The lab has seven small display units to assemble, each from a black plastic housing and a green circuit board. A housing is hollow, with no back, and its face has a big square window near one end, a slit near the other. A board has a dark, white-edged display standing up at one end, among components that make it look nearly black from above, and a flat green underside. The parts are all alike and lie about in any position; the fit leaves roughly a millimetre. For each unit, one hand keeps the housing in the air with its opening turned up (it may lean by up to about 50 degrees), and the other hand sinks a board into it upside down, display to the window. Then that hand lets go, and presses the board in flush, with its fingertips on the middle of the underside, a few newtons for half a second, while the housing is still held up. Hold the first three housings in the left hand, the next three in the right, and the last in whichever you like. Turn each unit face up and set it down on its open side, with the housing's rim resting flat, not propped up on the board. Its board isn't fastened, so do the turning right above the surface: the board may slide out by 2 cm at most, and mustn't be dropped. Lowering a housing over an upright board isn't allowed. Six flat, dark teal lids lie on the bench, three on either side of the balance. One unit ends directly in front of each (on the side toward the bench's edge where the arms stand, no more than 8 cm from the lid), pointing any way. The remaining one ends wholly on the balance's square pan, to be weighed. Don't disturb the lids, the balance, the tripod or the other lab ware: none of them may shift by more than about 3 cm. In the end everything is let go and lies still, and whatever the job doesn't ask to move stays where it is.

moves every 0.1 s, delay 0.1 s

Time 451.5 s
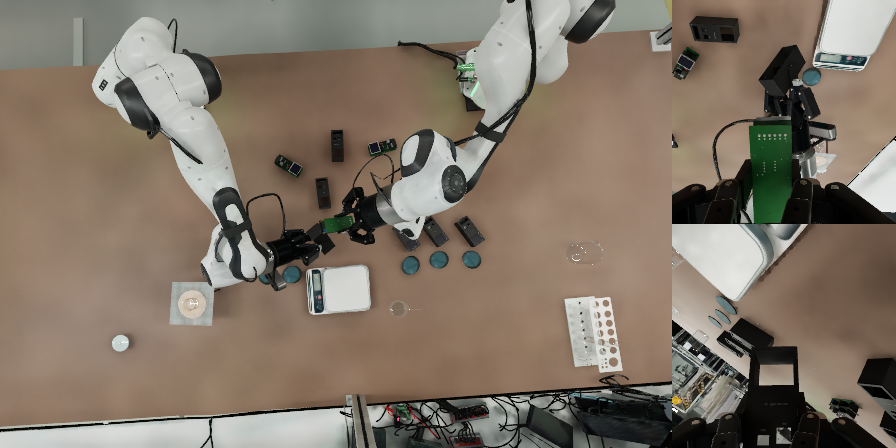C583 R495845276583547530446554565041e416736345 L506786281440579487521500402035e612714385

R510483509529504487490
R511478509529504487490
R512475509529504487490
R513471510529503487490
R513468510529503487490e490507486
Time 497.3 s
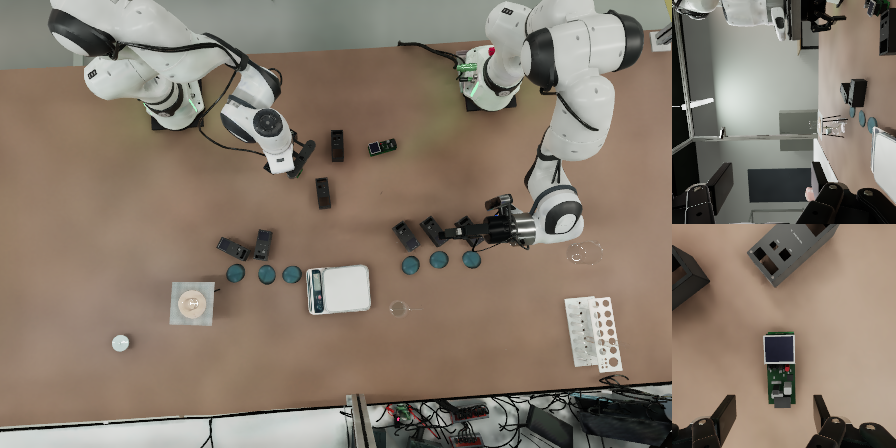C583 R463858340500600501447500415070e389711381 L573808276400500491500600500069e626721361

hold
hold
R501502499
R502502500
R502502500
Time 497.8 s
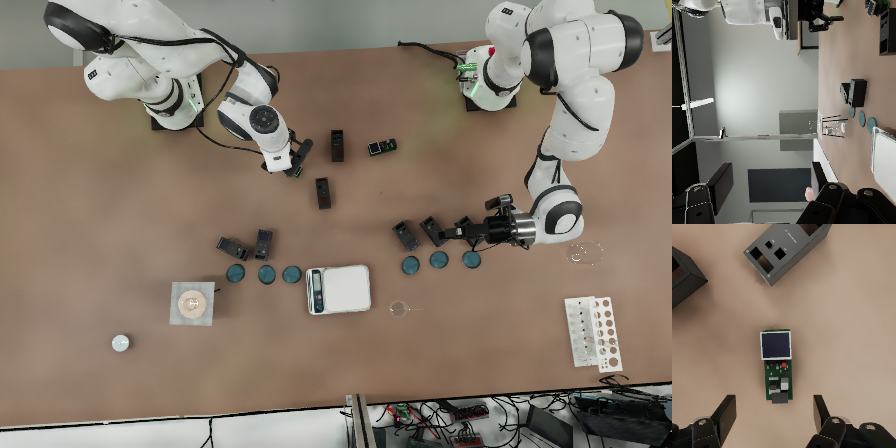C583 R462857340501600499446499416070e387711384 L573808276400500491500600500069e626721361

R502502501
R502502501
R502502501
R502502501
R502502500
R502502500
R503501500
R503500499
R502499499
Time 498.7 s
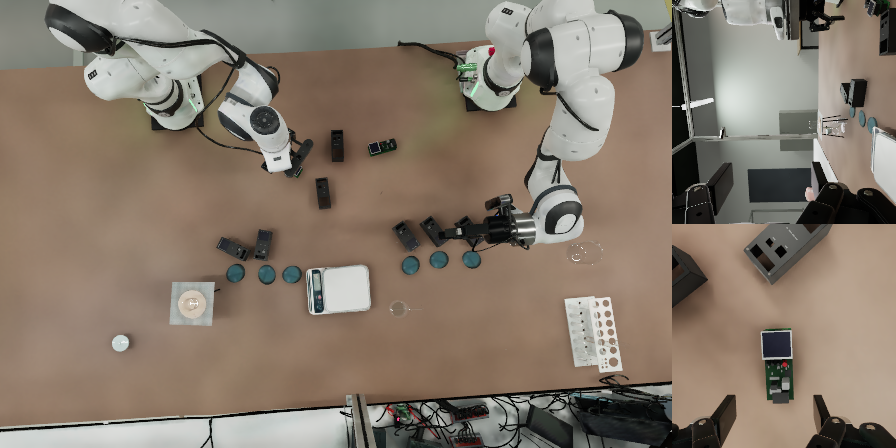C583 R462858340500600500446500416070e387711383 L573808276400500491500600500069e626721361

hold
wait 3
R501503498
R504507496
R509515493
R514522489500498501500
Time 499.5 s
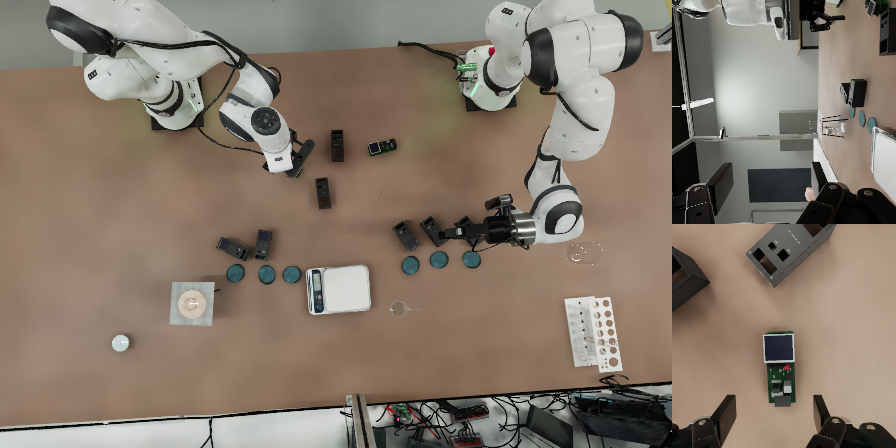C583 R463858340501600500447501416070e389711381 L573808276400500491500600500069e626721361

R514528488
R514531489
R511532492
R508529494
R506522496
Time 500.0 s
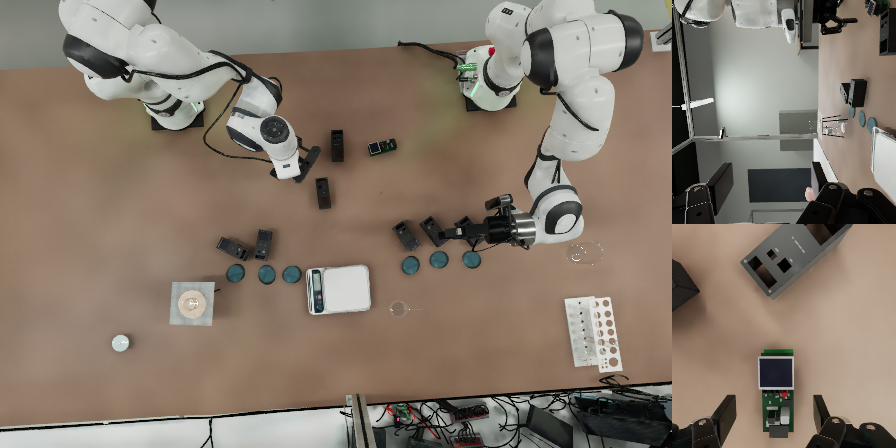C583 R467867337500600500449500414070e395714370 L573808276400500491500600500069e626721361

R505517498
R504514499
R504512499
R503511499
R503508499
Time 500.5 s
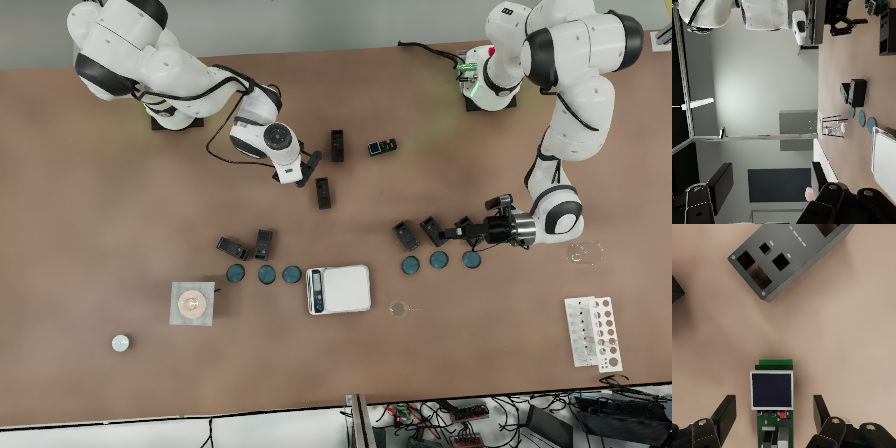C583 R468873336500600501448501414070e399717363 L573808276400500491500600500069e626721361

R503508499
R503508499
R502508500
R502506500
R502504500
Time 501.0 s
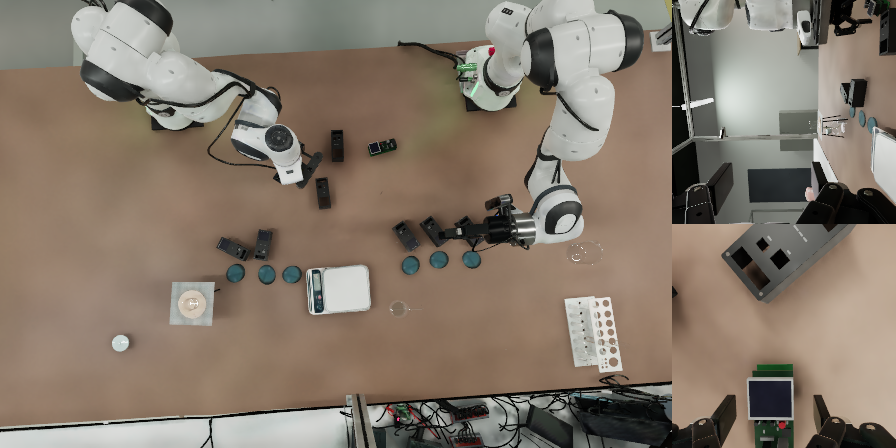C583 R468876336500600501448501414070e401719361 L573808276400500491500600500069e626721361

R502502499
R502500499
hold
hold
hold
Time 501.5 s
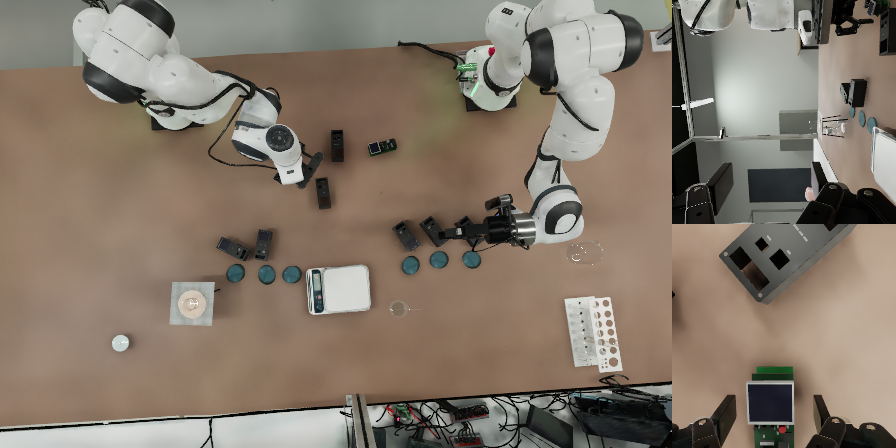C583 R468877336500600501448501415070e401719360 L573808276400500491500600500069e626721361

hold
hold
hold
hold
R500500500500500500460
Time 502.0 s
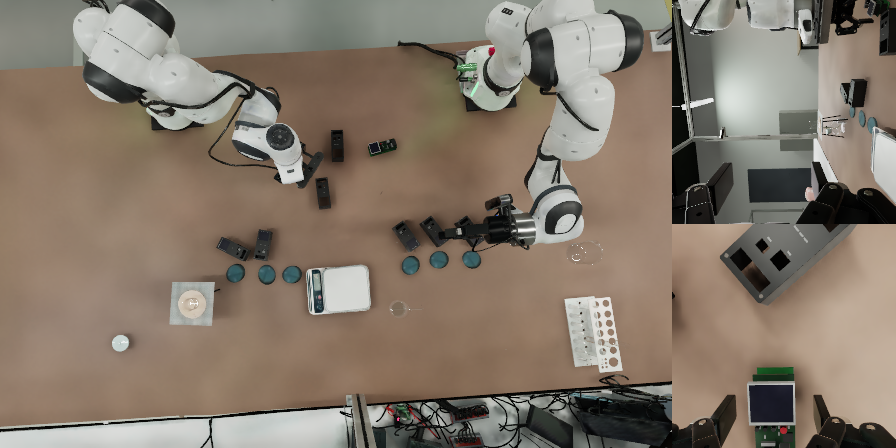C583 R468877336500600500448500415070e402719361 L573808276400500491500600500069e626721361

R500500500500500500460
R500500500500500500460
R500500500500500500460
R500500500500500500460
R500500500500500500461
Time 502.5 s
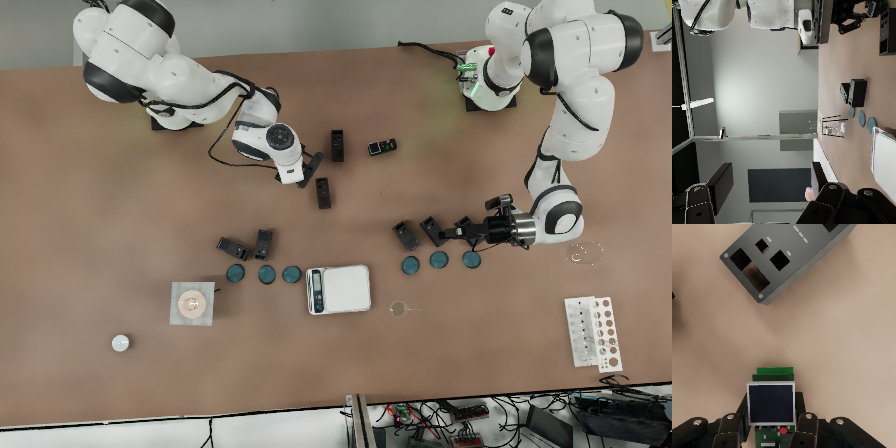C583 R468877336500600500448500415039e401719361 L573808276400500491500600500069e626721361

R500500500500500500465
R500500500500500500465
R500500500500500500465
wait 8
R500499500
R500498500
R500492500
R500485500
R500471500
R499458500
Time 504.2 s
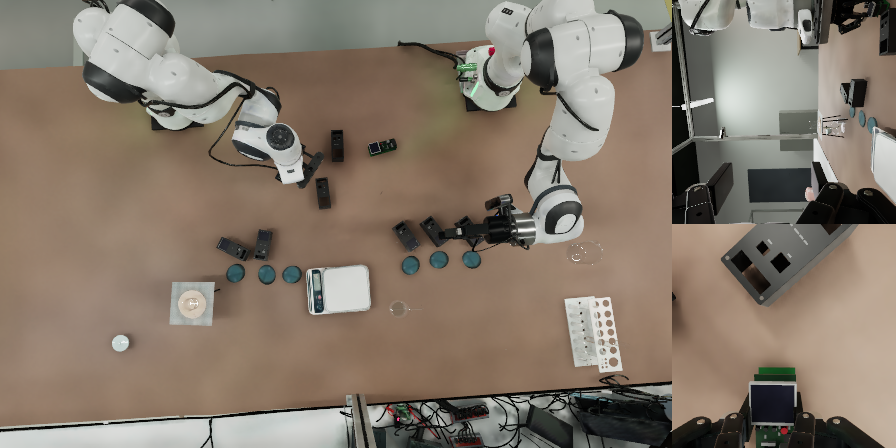C583 R469876336500600500447500415035e401719361 L573808276400500491500600500069e626721361

R496451498503502502490
R495449495505504503490
R496456492510509505490
R498465491514512506490
R501473490518514508490
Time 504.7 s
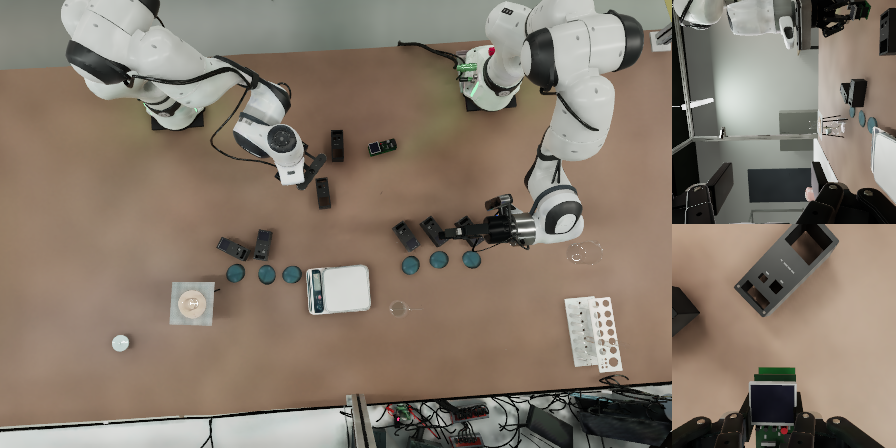C583 R471864335499600504442503418035e395715369 L573808276400500491500600500069e626721361

R504479490521516508490
R508482491522517508490
R511485492523518509490
R513486493522518510490
R515486494522519511490
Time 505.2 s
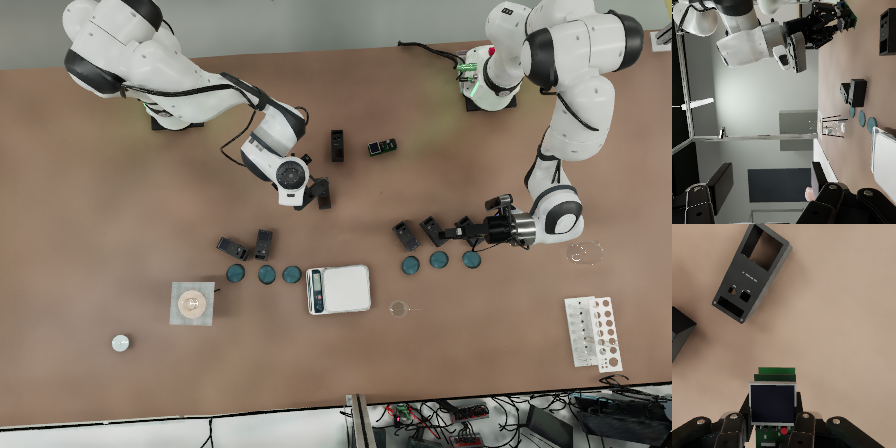C583 R470854329491596526425510435035e396717362 L573808276400500491500600500069e626721361

R516485494522519511490
R516483494522520511490
R516482494522520511490
R516481494521520511490
R516481494521520512490
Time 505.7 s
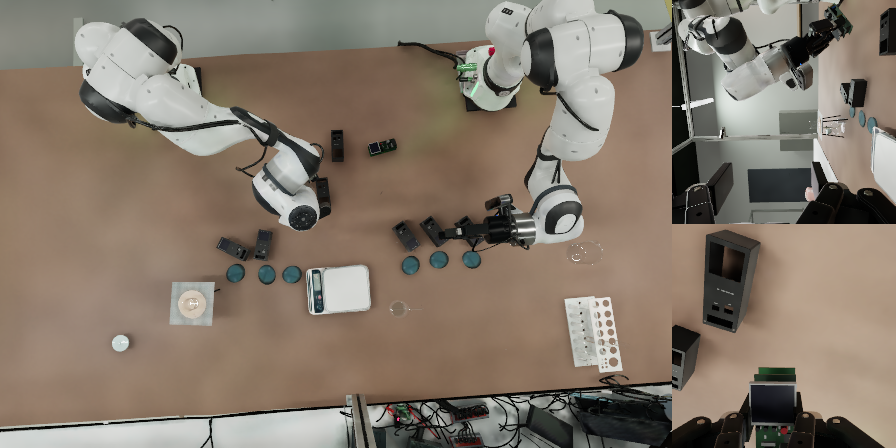C583 R472850324486586549410509458035e400724349 L573808276400500491500600500069e626721361

R517480495521520512490
R517479495521520512490
R517479494520520511490
R517478494520520511490
R517477494520520511490
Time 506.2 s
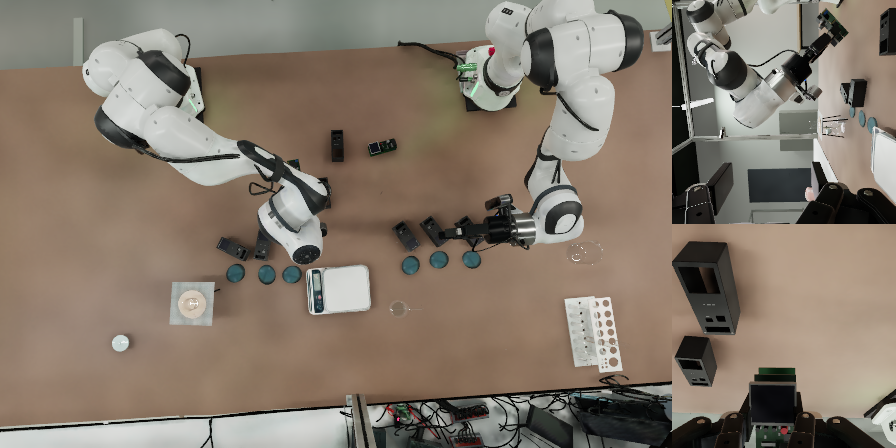C583 R475846321487573568402499483035e404733339 L573808276400500491500600500069e626721361

R516477494520521511490
R516476494520521511490
R516476494519521510490
R515475494519521510490
R515475494519521509490
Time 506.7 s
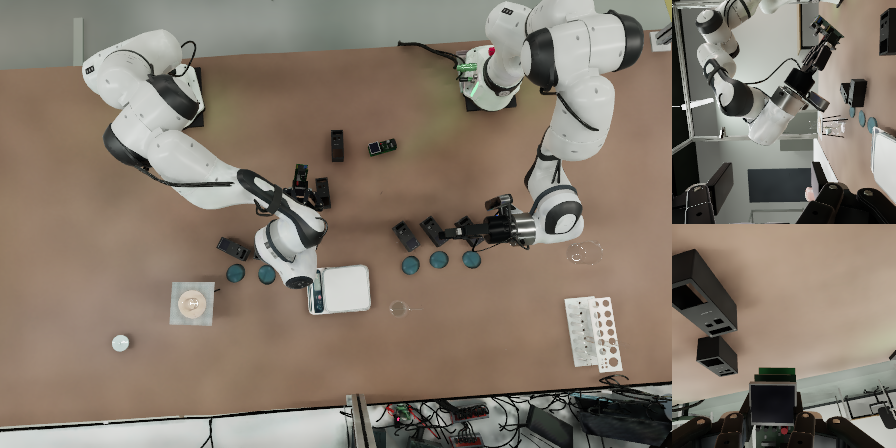C583 R477842318495559581401484505035e405741331 L573808276400500491500600500069e626721361

R515474494520521509490
R514474493520521509490
R514473493520521508490
R514473492520521508490
R514473492520521508490
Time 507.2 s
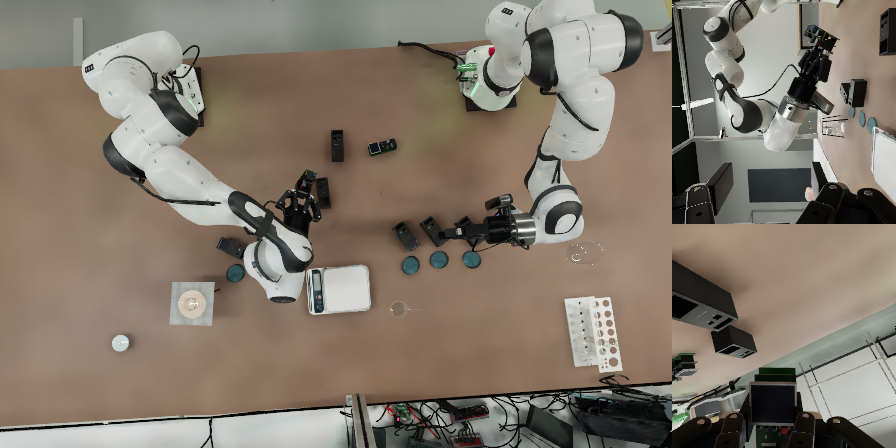C583 R480838315512541590411465528035e403747325 L573808276400500491500600500069e626721361

R513472492520521507490
R513472492520521507490
R512472493520521507490
R511472493520521507490
R511472493520521506490
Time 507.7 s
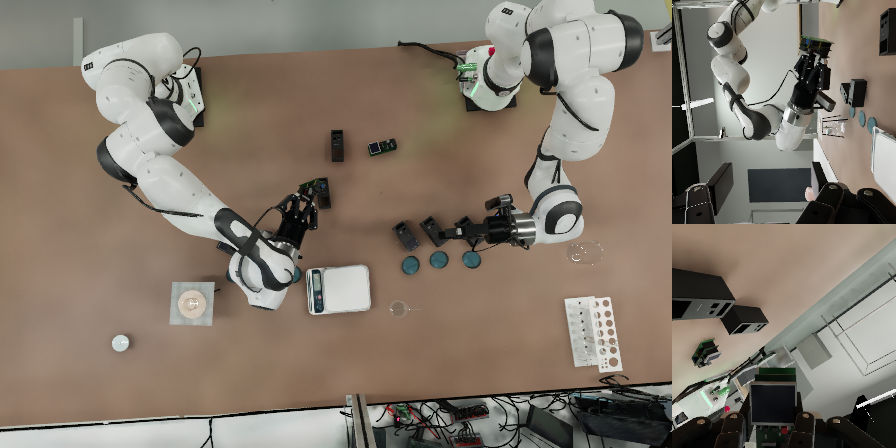C583 R484834311532526591426446541035e399749322 L573808276400500491500600500069e626721361

R512473492520521506490
R513473491520521506490
R513473490519522507490
R514473489519522507490
R514472489518522508490
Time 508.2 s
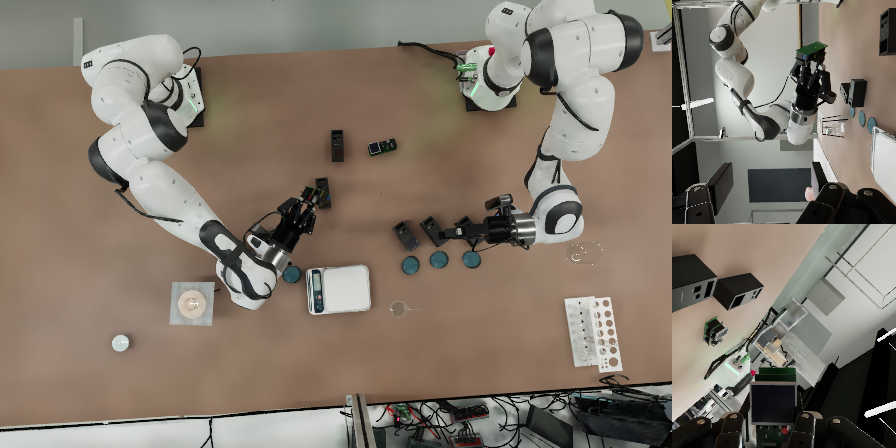C583 R487830307551510585444429542035e395748321 L573808276400500491500600500069e626721361

R514471488518522508490
R514470487518522508490
R514469486517522508490
R513469485517522509490
R514469484517522509490 L498500499
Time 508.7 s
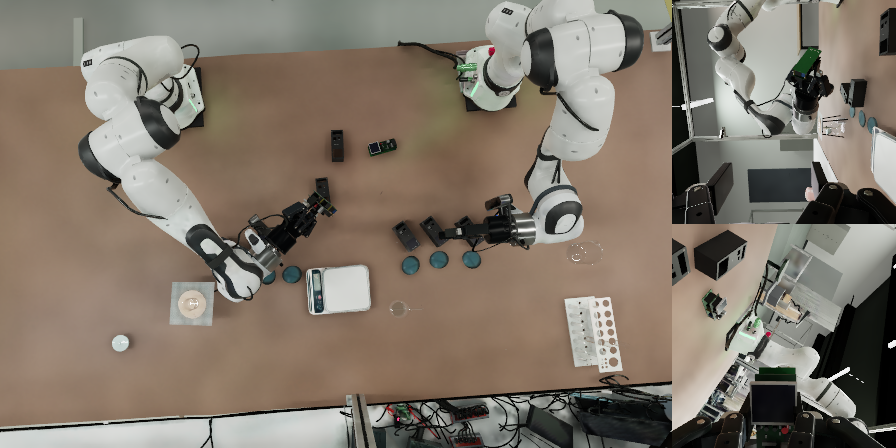C583 R493826301570499571463414535035e392745323 L573808276400500491500600500069e626721361

R514469483517522509490 L495500499
R515469482517523509490 L481500497
R516469481517523509490 L467500496
R515470483515521507490 L453499494
R513472485513520506490 L445499492
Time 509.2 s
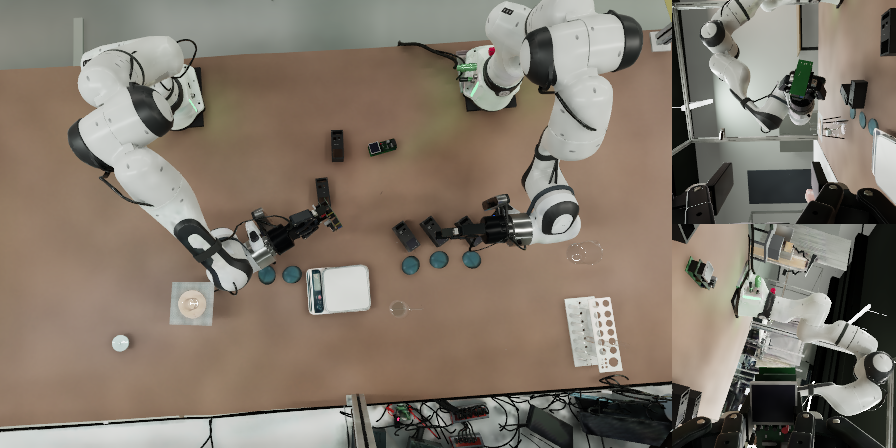C583 R499820293586496551483404522035e391738327 L569808276400500491500600499069e625721362

R511473486511518505490 L443499491
R507477491507514504490 L459499491
R507477490507513503490 L461500490
R509477488508515503490 L460500489
R511476485509516503490 L454501488
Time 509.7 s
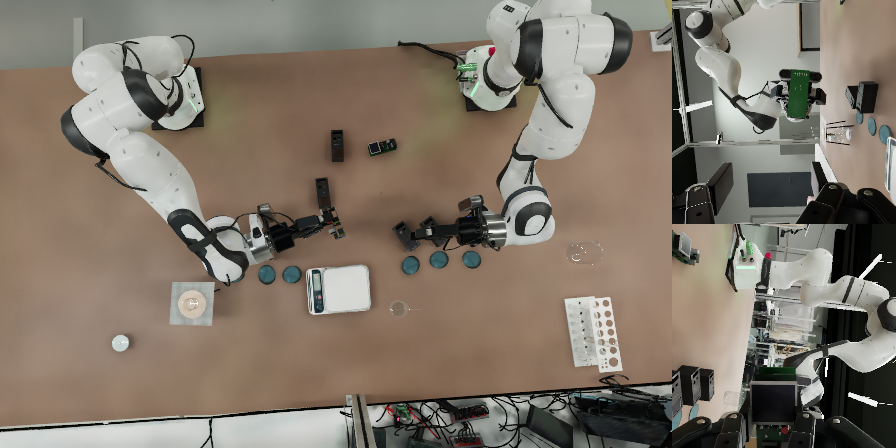C583 R503816288594498535493401512035e390732333 L553807276400500492500600499069e620721363

R508479490506513502490 L461502490
R507479491505512502490 L462503491
R506480492504511502490 L466505490
R506481491504511501490 L468506489
R506482493504510501490 L469507489
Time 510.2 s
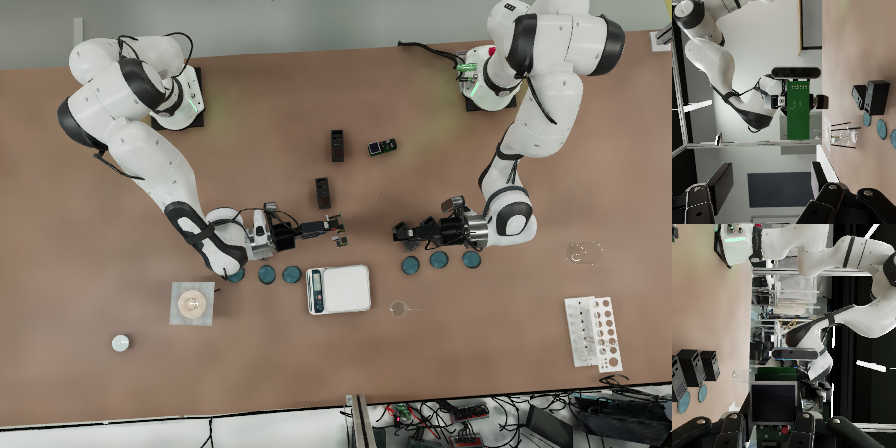C583 R506813283598499522498400505035e390729337 L541806275400500491500600499069e617721364

R505483495503509501490 L472508489
R504484497502507501490 L477509490
R503485498501506500490 L480509490
R502485498501505500490 L481509490
R502485498501505500490 L481508490
